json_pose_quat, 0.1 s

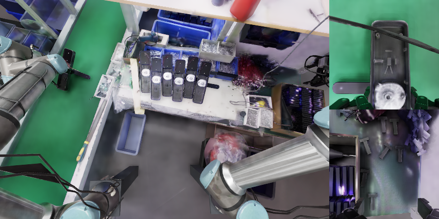R 622 -805 103, 20 -4 -98, 96 -21 20, 88. L 697 581 55, 24 -11 -97, 39 92 -1, 62. Camera 264 6 767, 25 -1 -97, -2 -100 1
{"right": {"position": [0.622, -0.805, 0.103], "rotation": [0.078, 0.776, 0.622, 0.064], "gripper": 0.088}, "left": {"position": [0.697, 0.581, 0.055], "rotation": [0.128, 0.194, 0.972, -0.029], "gripper": 0.062}}

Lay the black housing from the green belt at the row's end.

{"left": {"position": [0.683, 0.568, 0.127], "rotation": [0.130, 0.193, 0.972, -0.027], "gripper": 0.023}}
